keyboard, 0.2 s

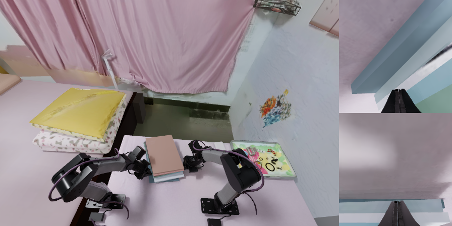R 120 894 311, -50 86 -10, 22 1 -98, 0. L -91 882 277, 59 81 -7, 55 -33 77, 0. Camera 924, 2 74 67, 100 -3 0

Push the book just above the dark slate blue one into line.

R> d11 f2 s2 l1 L> a14 r1 s3 i1 q1
